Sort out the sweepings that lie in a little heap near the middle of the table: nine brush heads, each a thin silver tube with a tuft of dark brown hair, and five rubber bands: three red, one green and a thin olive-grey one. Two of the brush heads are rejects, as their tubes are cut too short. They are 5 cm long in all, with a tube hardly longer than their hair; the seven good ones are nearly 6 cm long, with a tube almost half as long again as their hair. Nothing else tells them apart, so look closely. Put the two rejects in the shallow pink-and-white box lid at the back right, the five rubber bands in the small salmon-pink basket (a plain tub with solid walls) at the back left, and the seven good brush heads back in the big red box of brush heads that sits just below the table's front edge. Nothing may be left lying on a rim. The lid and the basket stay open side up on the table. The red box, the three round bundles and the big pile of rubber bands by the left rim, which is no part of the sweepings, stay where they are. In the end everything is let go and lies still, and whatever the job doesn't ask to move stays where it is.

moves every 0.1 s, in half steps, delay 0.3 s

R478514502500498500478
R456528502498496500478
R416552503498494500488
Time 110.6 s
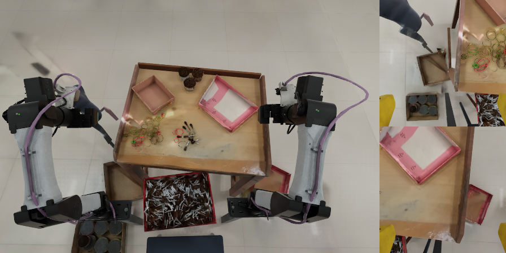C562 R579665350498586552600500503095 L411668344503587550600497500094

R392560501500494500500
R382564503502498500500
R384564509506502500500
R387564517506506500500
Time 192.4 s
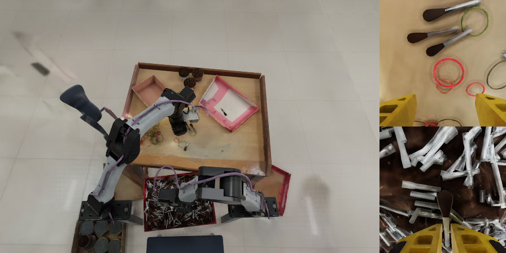C562 R499771285499600499500501600013 L491730364507600504532502405054

R493368533503512512500 L506524506
R491342535503512512500 L506516506
R495338533503512508500 L504512506502502500500
R502344530502512504500 L502512504
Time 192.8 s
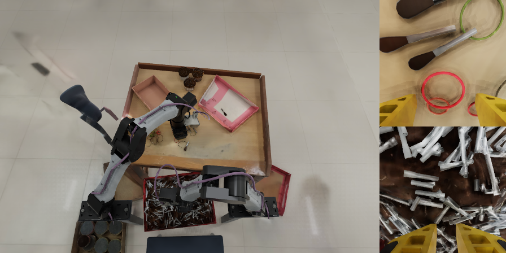C562 R500766286498600499502501600018 L490740363503600498530498405054

R512348529502512500500 L500516502500500502500
R520368528502512500500 L500514502
R520384526502512500500 L500514502
R520418524500510500500 L500514502
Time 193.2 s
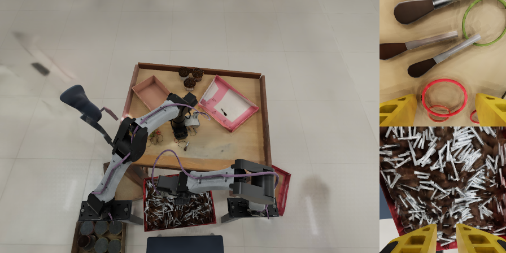C562 R496741290490600501507500600018 L491741363503600499530498405054

R516442523500510500500 L500514502
R511464517502506502500 L500514502
R505472510 L500512502
R499472508502502506500 L500512500
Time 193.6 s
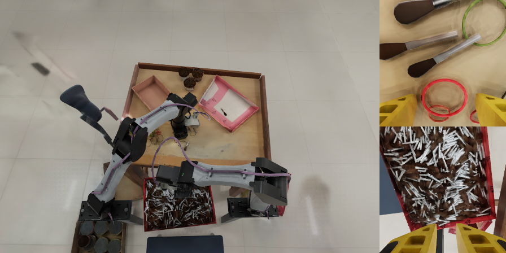C562 R497727294490599501512500599018 L491741363503600499530498405054

R495472508503502508500 L498512498
R493472509503502508500 L498512498
R491472509503502510500 L498512498
R491476509503502510500 L498512498
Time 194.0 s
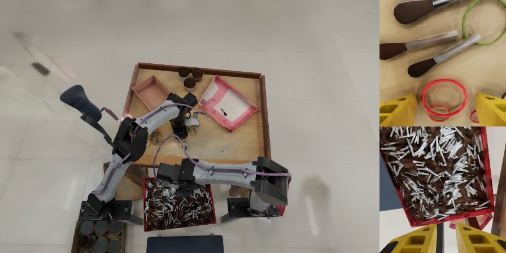C562 R499726295493600501513500599018 L491741363502600498530498405054

R495484508502502506500 L498512498
R496494504 L498512498
L498512498
L498512498
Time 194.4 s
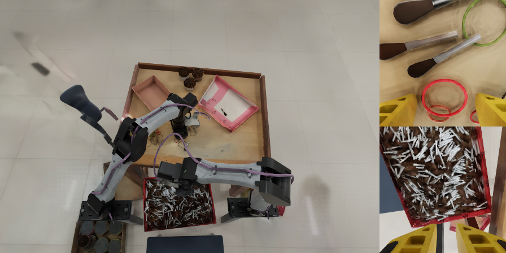C562 R498723295490599501514500599018 L491741363502600499530498405054

R502504500 L498512498
R502504500 L498512498
R500504500 L498512498
R500504500 L498512498
R500504500 L498512498
R500504500 L498512498
R500504500 L498512498
R500504500 L498512498
R500504500 L498512498498500500475
L498512498498500500475
L498512494496500500487
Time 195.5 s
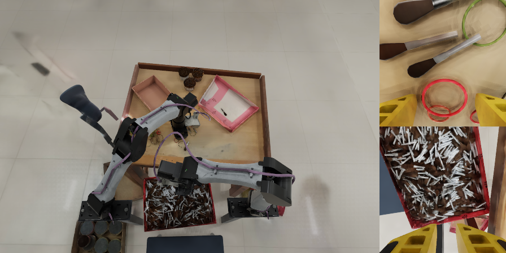C562 R498722296488599502514500599018 L491741363502600499530498405054

L498510494496500500494
L498510494496500500494
L498510494496500500494
L498490496500500498504
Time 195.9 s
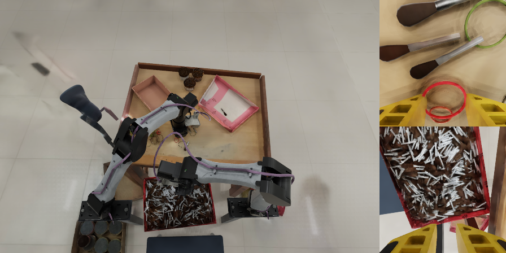C562 R498722296489599502514500599018 L491741364502600500530499404035

L498472496502500496500
L500424496511500489500
L498376496519500482500
L500356496522500480500
L504342504526500476500
L504372504522500480500
L500412498513500487500
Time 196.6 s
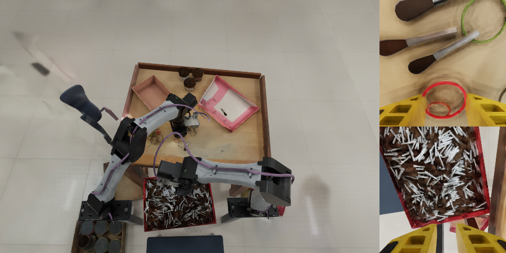C562 R498722296489599502514500599018 L491738363503600501530500404035

L495444492506500494500
L495454492504500494500
L495454492504500494500
L495454492504500494500
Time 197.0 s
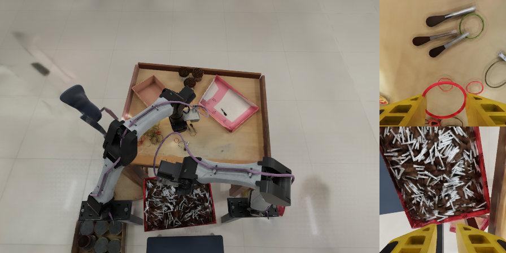C562 R498722296489599502514500599018 L492726364510599509530506405035

L496454494506500494500
L498458496506500494500
L498468498504500496500
L500486502
hold
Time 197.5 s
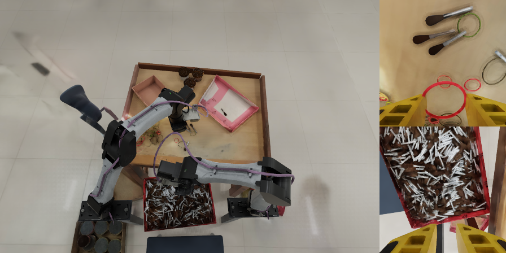C562 R498722296489599502514500599018 L491724364511599510530506405035

L500506502
L502506504
L502506506
L502506504
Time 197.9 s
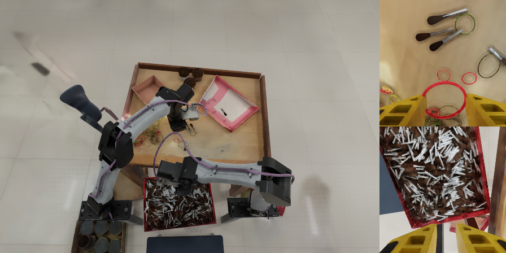C562 R498722296489599502514500599018 L491720363512599511530507405035

L504504504
L504504504
L502506504
L500508502
L500510502
L500510500
L500508500
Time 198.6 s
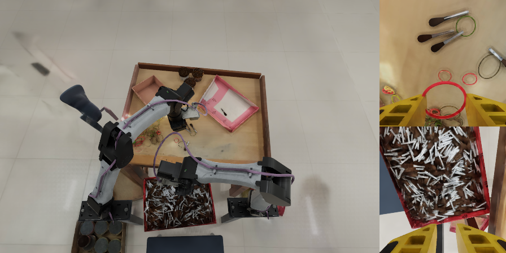C562 R498722296489599502514500599018 L491719363513598511530507405035

hold
hold
hold
R501500516498516500500 L486492523506494500500
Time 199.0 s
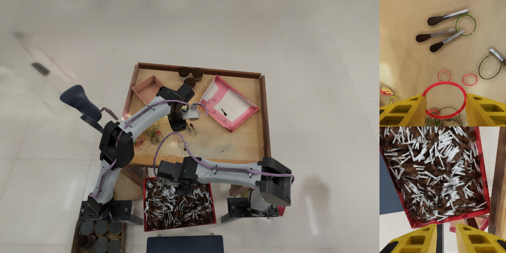C562 R498722296489599502514500599018 L491721363512599511530507405035

R503500534498534500500 L473486544510488497500
R505500564496564502500 L447476587520480494500
R503498584494586502500 L424464624527470492500
R500496596494600504500 L408462650533464489500
R498496598494606504500 L406464656535462489500
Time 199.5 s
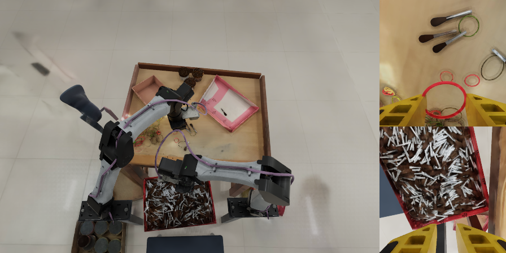C562 R499723299490599502524500597018 L490720365513598512531507405035

R502500596492608505500 L412480652533464487500
R504502594492610505500 L418490649533466487500
R504506594493612507500 L418504649533468485500
R504510594493612507500 L418512651535466483500
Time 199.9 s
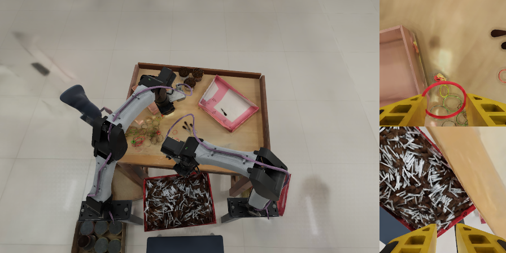C562 R499723316491599505568503573018 L477716387516595528549518415035

R502514594494612506500 L425538642535468481500
R500518596494612506500 L434562632532470479500
R497518583496598506500 L461576595527480482500
R496516571497586508500 L483588560519488486500
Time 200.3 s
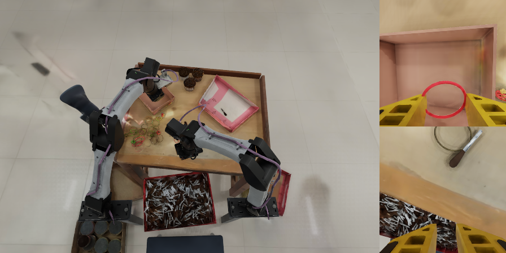C562 R500725334493600506597505525018 L463720409515589543563525427035

R496510548498562506500 L501568532511494491500
R495506533498546506500 L506542526511496491500
R493500517500526504500 L508512523511496493500
R493498509500514504500 L507500515509496493500
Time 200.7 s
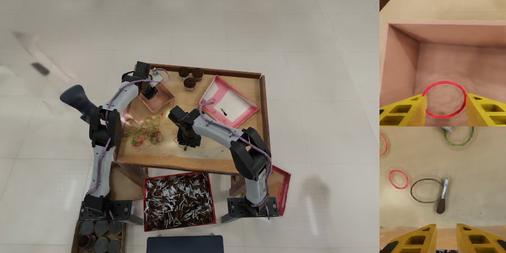C562 R501729347495600507598507480018 L456732421515584552572527436035

R494498504500508502500 L505498512508496495500
R494498504 L502502506504496496500
R494498504 L500504504
R494498502 L500504502
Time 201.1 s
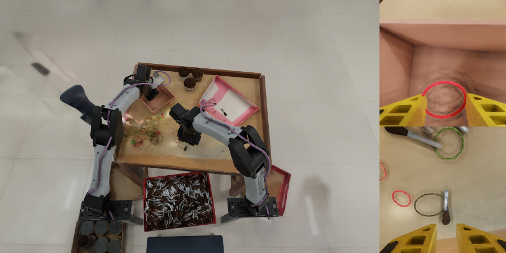C562 R501730351495600508593508463018 L456737423516582555572528437035

R496498502 L502504502
hold
hold
hold
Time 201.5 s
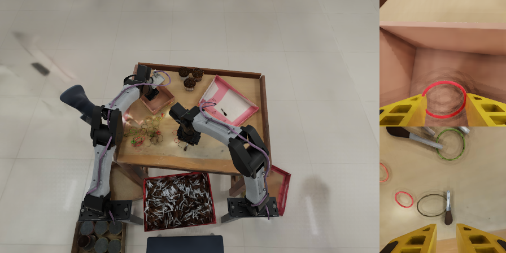C562 R500730352494600508592509461018 L457737424516581556573528438035

hold
hold
hold
R502524498496500494507 L500500498500500500514
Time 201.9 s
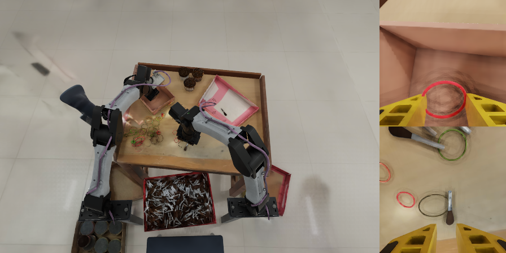C562 R500729352494599508592509461018 L457737424517581556574528438035

R504548498491500491507 L500500498500500500512
R506558498489500489500 L500484500500500500508
R506554496489500491500 L500462502
R502532500496500494500 L500428502
R498518504 L500396504
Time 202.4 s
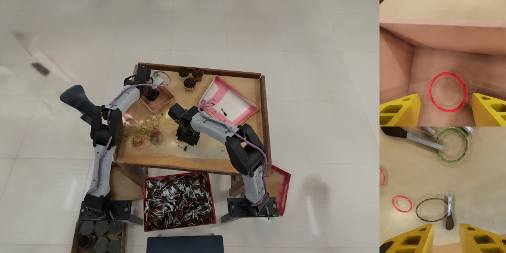C562 R500734352497600505592505461023 L457738424517581556574527438047

R498508506500500500500 L500388504506500500500
R498504504 L500396498
R500504504 L497422488502500500500
R500502502 L495428488
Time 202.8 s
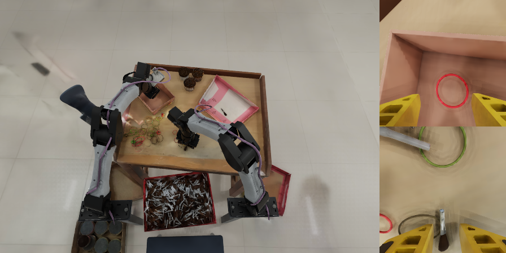C562 R501740351501600501592500461023 L457731425517581556574528439047

L495436492
L498434496508500499500
L500434500510500497500
L500434502510500497500
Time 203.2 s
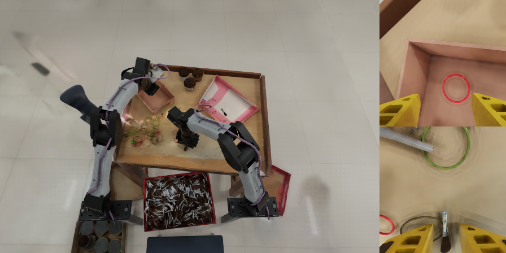C562 R501740351500600501592500461024 L457727424516582556574527438047

L500434502510500497500
L500434500510500497500
L500436502510500497500
L500450504508500499500
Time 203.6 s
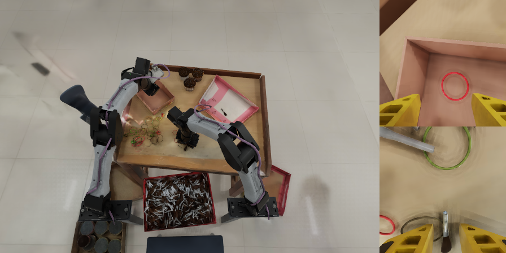C562 R500740351500600501592500461024 L457727424516582554574527438047

L500478504
L500506498
L498526494
L498526494
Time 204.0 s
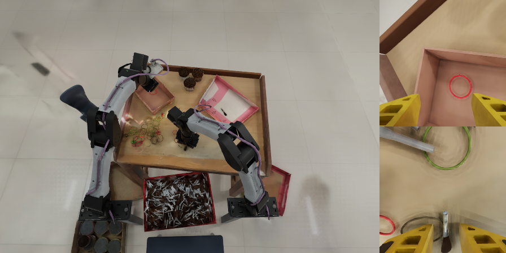C562 R500740351500600501592500461024 L457717425518579559574529440047

L498524498
L498522498
L498522498
L498520498
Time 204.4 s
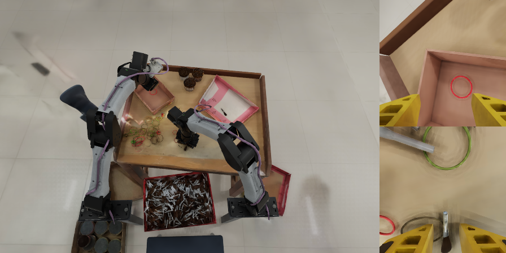C562 R501740351500600501592500461024 L457716425518579559574529439047

L498520500
L498516500
L498514500
R502502500500500500477 L498514500
R502502500500500500477 L498512502
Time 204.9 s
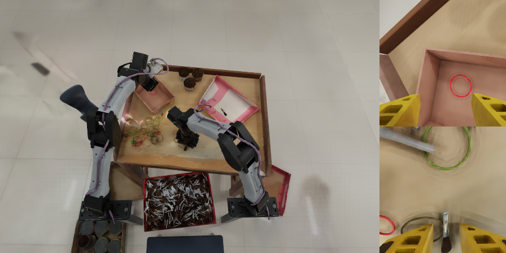C562 R501740351500600501592500461024 L457716424517579559574529439047

R506502496500500496492 L500510502
R506502494 L500506502
R506502494
R506502496 L500494502
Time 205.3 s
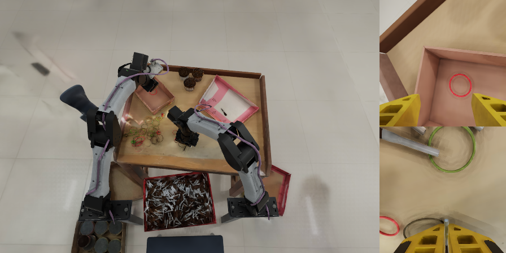C562 R500740352499600502592501460002 L457718424517580558574529439047

R506488496502500500499 L500492502
R506472496504500502499 L500494502
R506442496511500507499 L500494502
R506410496517500515499 L502494502
R502398496520500518499 L502494502
R492396503520500520499 L500494502
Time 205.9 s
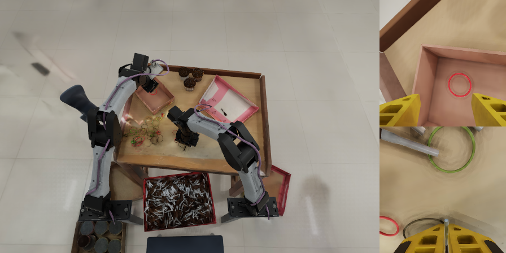C562 R500740352500600502592501460002 L457719424517580557574528439047

R490428505515500517499 L500494502
R494460500509500509499 L500494502
R494476500505500508499 L502494502
R494476500505500508499 L500494502
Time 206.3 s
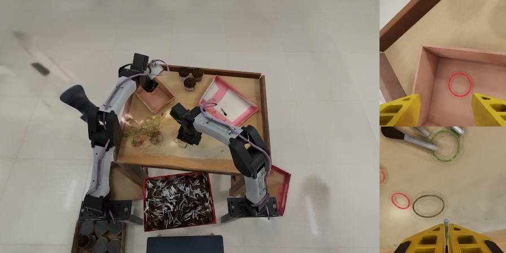C562 R501729351494599509592509461002 L457719424517580557574528439047

R494476500505500508499 L500494502
R494476500505500508499 L500494502
R494476500505500508499 L500494502
R492478503504500506499 L500494502
R492486503 L500494502
R494496500 L502494502
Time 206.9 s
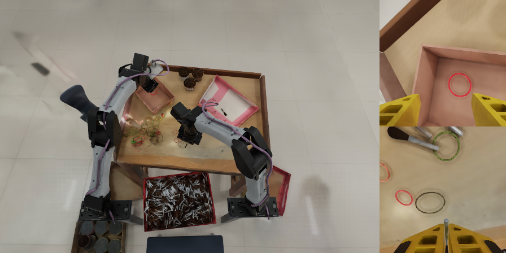C562 R502727351493599510591510461002 L457719424517580557574528439047

R494500500 L500494502
R496500500 L500496500
R496500502
R496500502
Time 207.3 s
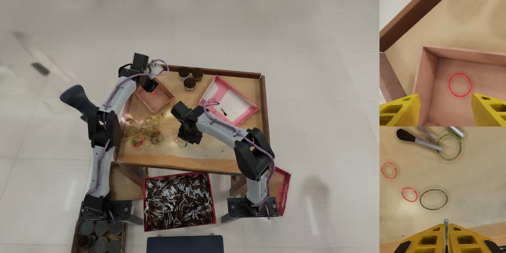C562 R501725351492599512591512461002 L457719424517580558574529439047

R496500502
R496500502
R496500502
R496500502
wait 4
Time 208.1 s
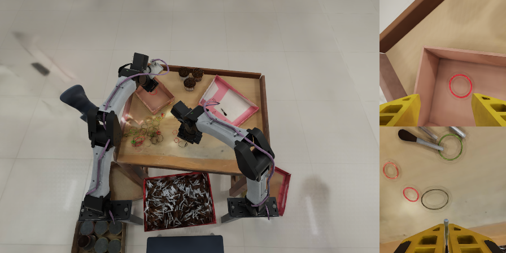C562 R501725352491599512591513461002 L457718424517580558574529439047

hold
hold
hold
L500496500
L500496500
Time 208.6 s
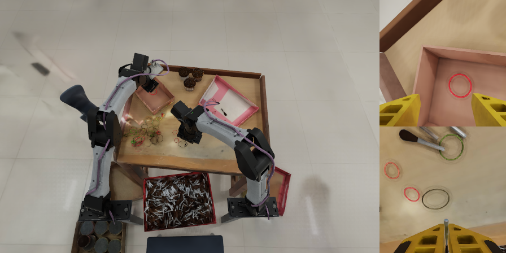C562 R501724352491599512591513461002 L457719424517580558574529439047

R516498521 L512492477494500498488
R532496544502498498499 L526488452488498499488
R561480581504494496499 L549482406474496502494
R587470605503490492499 L572472370466494503500
R598460617503486490499 L584472345458492503500
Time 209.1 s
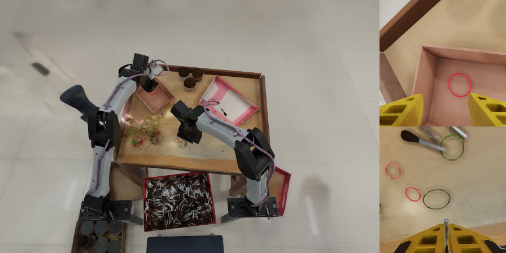C562 R501724353490599512591514460002 L457720423516581557574528439038

R599456612501482490499 L581484333452490504500
R599464604499478488499 L567514330448486506500
R600470600497476486499 L553540329445482510500
R600498598495476486499 L547566334445482512500
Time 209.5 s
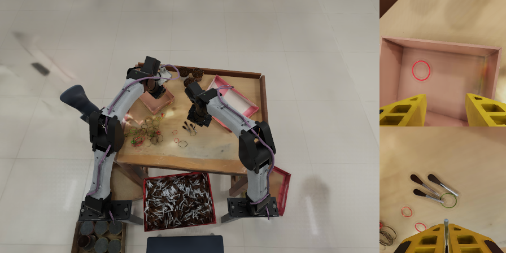C562 R511718370490598517590516459002 L467716409516586547573522435035

R600522598497476486499 L548576344449482512500
R582578574493480487499 L538574371459484509500
R564622553489482489499 L528564395466484507500
R536634525489484491499 L517544430478486504500
